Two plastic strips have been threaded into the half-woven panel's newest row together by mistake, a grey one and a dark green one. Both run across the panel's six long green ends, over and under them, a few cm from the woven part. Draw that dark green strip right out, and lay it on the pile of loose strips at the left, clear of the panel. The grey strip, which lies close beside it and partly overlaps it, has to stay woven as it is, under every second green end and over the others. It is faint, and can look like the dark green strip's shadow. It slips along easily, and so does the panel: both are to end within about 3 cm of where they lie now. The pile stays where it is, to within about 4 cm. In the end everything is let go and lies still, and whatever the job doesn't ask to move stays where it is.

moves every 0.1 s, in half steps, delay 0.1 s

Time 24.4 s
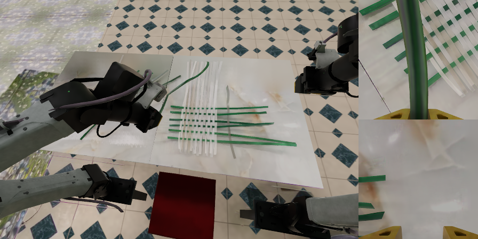C561 R590608332505593535599500486023 L472611316542584534576489435008

L461528532492526503500
L454526547492524503500
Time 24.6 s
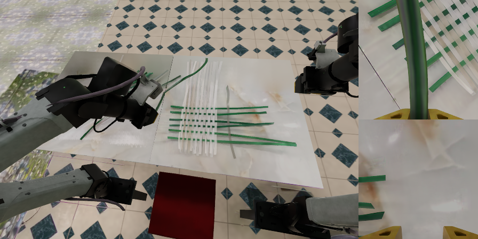C561 R590608332505593535599500486023 L467612318541585532574489434008

L474520534496524501500
L474512534496526498500
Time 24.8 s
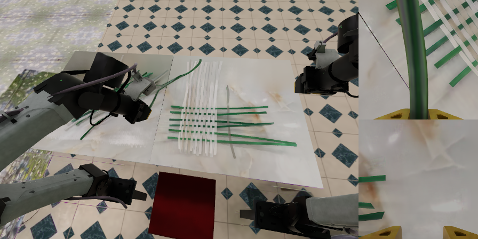C561 R590608332505593535599500486023 L463614322540586530573489433008

L465508537497524495500
L450508547497522495500
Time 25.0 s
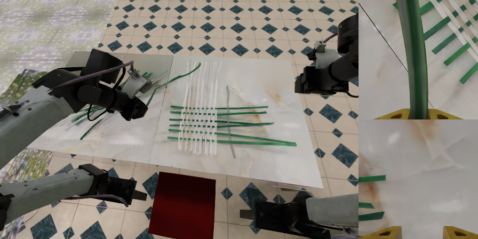C561 R590608332505593535599500486023 L458614325541587528572488431008

L472508530499522496500
L471508529501524494500
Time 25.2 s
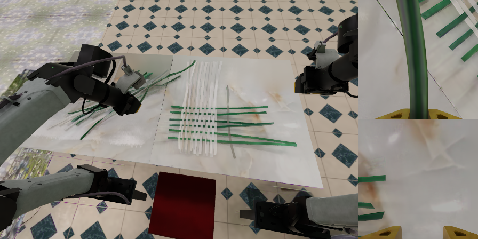C561 R590608332505593535599500486023 L453614329541587527571488430008

L459508529498524494500
L440510539498522494500
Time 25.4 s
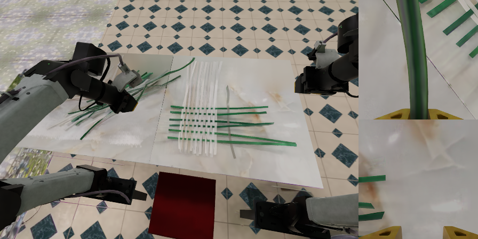C561 R590608332505593535599500486023 L449614330542587526569488429008

L463510531500522493500
L465508530502524492500
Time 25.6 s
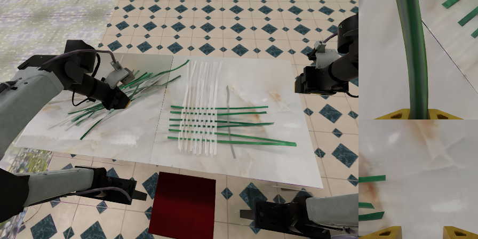C561 R590608332505593535599500486023 L443614333542588524568488427008

L456506531502522492500
L438508540502520492500
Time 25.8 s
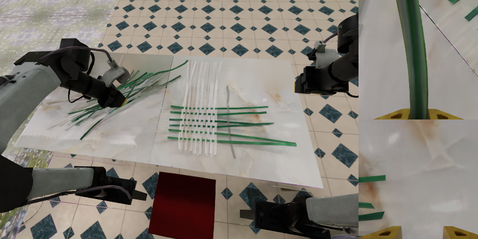C561 R590608332505593535599500486023 L439614335543587522566487426008

L459510532502520492500
L460510531503522491500
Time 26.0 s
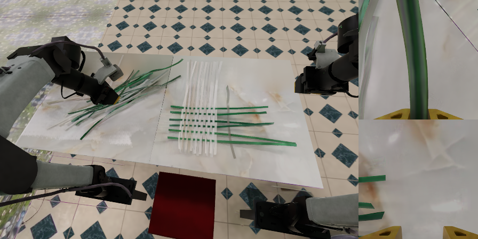C561 R590608332505593535599500486023 L433614338543588521564487425008

L451512532503520491500
L435512540503518491500
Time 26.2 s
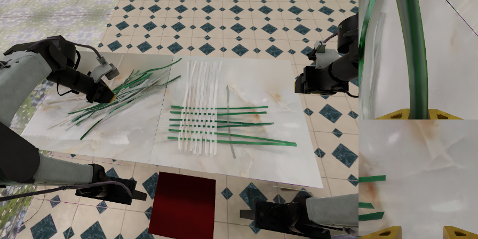C561 R590608332505593535599500486023 L429614339544588520562486423008

L456514531502518492500
L456518528503518491500
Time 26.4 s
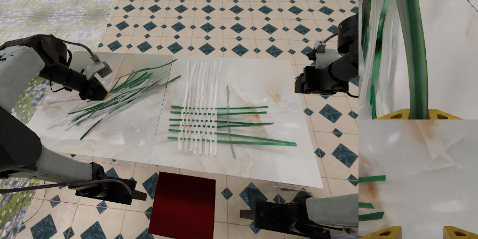C561 R590608332505593535599500486023 L423615342544588519560487421008

L447520525502518492500
L430524529502516492500
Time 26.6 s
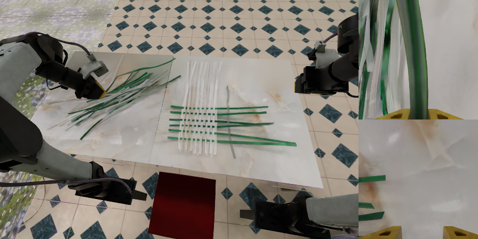C561 R590608332505593535599500486023 L418615343545588518558486420008

L451522524503514493500
L451524520503516493500
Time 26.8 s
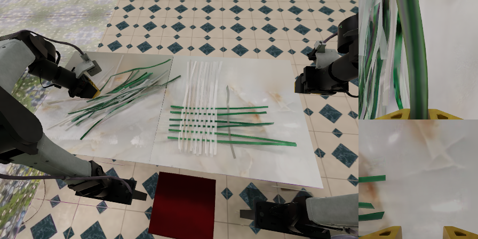C561 R590608332505593535599500486023 L412616345545588517557486419008

L442526517501516494500
L423534521501514494500
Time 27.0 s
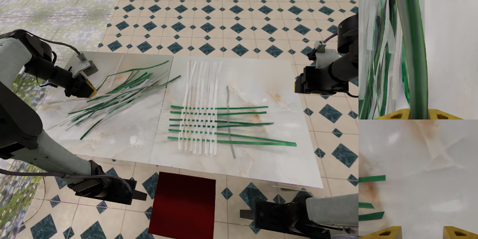C561 R590608332505593535599500486023 L408616346546588516555486417008

L443534515501512494500
L444536513501514497500
